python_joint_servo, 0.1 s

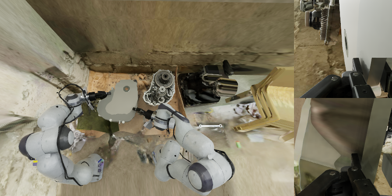R joints 57 -31 -57 -169 105 144 -72, 381 -121 198, 47 82 -33, 17 28 94, 31. L joints -14 25 17 -124 -91 94 53, 548 82 186, 8 -98 -17, -6 17 -98, 23. Camera 180 -195 1236, 27 -4 -96, -13 -99 0
right.servo_j([0.989, -0.543, -0.989, -2.943, 1.840, 2.517, -1.250])
right.gripper.move(0.031)
left.servo_j([-0.239, 0.440, 0.303, -2.156, -1.583, 1.645, 0.932])
left.gripper.move(0.023)

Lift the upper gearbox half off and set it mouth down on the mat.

right.servo_j([1.096, -0.307, -1.117, -2.933, 1.960, 2.333, -1.423])
right.gripper.move(0.000)
left.servo_j([-0.229, 0.559, 0.266, -2.099, -1.581, 1.577, 1.013])
left.gripper.move(0.000)
